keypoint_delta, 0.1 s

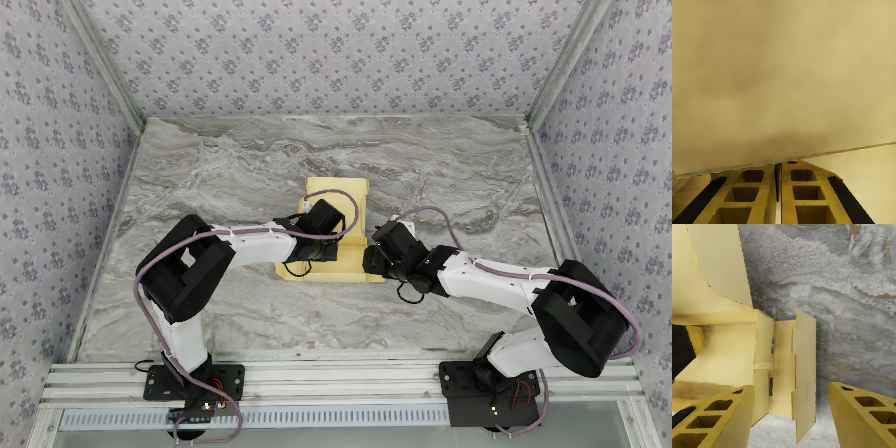R 107 885 439, -25 81 52, 96 28 1, 50. L -30 927 492, 21 88 43, 98 -18 -11, 0. Camera 942, 0 86 52, 100 0 0

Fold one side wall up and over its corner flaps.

R499514502533503519527488510 L499502498506501494498503495
